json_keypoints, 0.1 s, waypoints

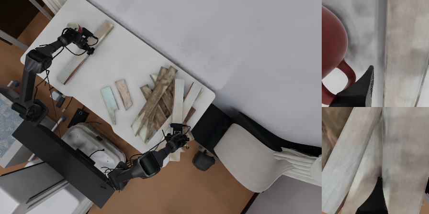R 346 -445 85, -1 1 -100, 54 -84 -1, 65. L 472 369 37, 0 1 -100, -2 -100 -1, 94. Camera 356 -325 1443, 7 5 -100, 59 -81 0
{"right": {"points": [347.0, -446.2, 204.5, 323.0, -409.0, 85.1, 368.7, -480.8, 83.9]}, "left": {"points": [472.0, 368.1, 156.8, 471.1, 312.1, 36.5, 473.2, 425.6, 37.1]}}

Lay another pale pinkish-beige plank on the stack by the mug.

{"right": {"points": [346.8, -444.7, 219.5, 334.2, -426.1, 99.6, 357.6, -463.7, 99.5]}, "left": {"points": [460.0, 334.3, 186.8, 458.1, 277.5, 66.5, 461.4, 392.5, 67.1]}}
